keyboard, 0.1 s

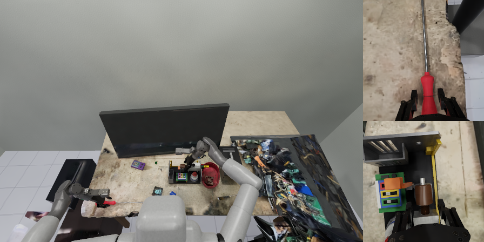R 39 1052 578, -43 91 0, 1 0 100, 46. L -459 1114 348, 50 86 3, 5 1 -100, 37. Camera 1149, 1 72 70, 100 -1 0

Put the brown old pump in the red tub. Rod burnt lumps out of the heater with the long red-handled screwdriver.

R> a2 f3 x5 L> f3
